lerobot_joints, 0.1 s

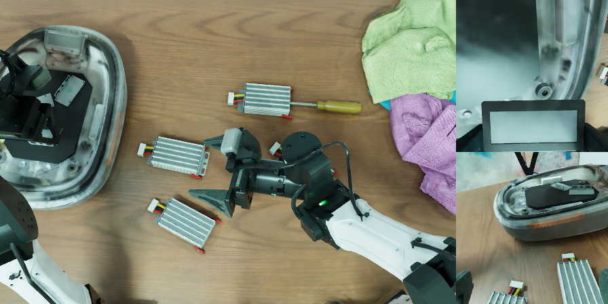R joints 35 88 33 38 -42 -4, 260 63 170, 22 95 -22, 96 -25 -12, 89. L joints 23 115 106 -93 14 39, 321 354 163, -8 -28 -96, -20 -94 29, 64. Camera 30 27 906, 33 -1 -94, 0 -100 1
{"right_j1.pos": 35.1, "right_j2.pos": 88.0, "right_j3.pos": 32.8, "right_j4.pos": 37.8, "right_j5.pos": -41.8, "right_j6.pos": -4.3, "right_grip.pos": 99, "left_j1.pos": 23.3, "left_j2.pos": 114.6, "left_j3.pos": 106.0, "left_j4.pos": -93.3, "left_j5.pos": 13.6, "left_j6.pos": 39.1, "left_grip.pos": 71}

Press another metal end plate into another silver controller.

{"right_j1.pos": 36.8, "right_j2.pos": 94.8, "right_j3.pos": 23.1, "right_j4.pos": 62.1, "right_j5.pos": -50.5, "right_j6.pos": 11.3, "right_grip.pos": 100, "left_j1.pos": 21.8, "left_j2.pos": 109.0, "left_j3.pos": 98.4, "left_j4.pos": -93.4, "left_j5.pos": 21.4, "left_j6.pos": 52.7, "left_grip.pos": 65}
